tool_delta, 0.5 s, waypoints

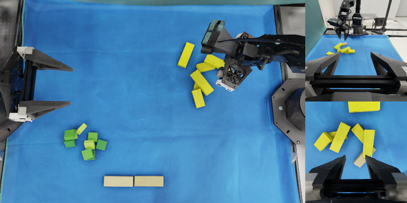R 221 706 269, -16 98 15, 42 -7 90, 42. L -173 523 159, 99 10 0, 0 -1 -100, 68. Camera 801, 2 97 23, 100 -2 0

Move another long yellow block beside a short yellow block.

R494532515499499505499 L500500500500500500500
